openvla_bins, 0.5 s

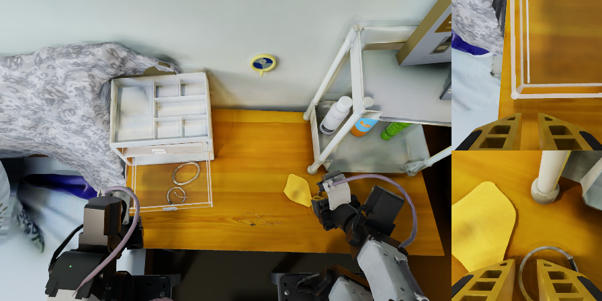R 247 123 769, -26 -29 92, 92 -37 14, 18. L -232 173 717, -3 -9 100, 100 -7 3, 12. Camera 776, 0 -35 -94

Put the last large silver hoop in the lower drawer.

129 128 128 129 128 129 12 128 128 128 128 128 128 31
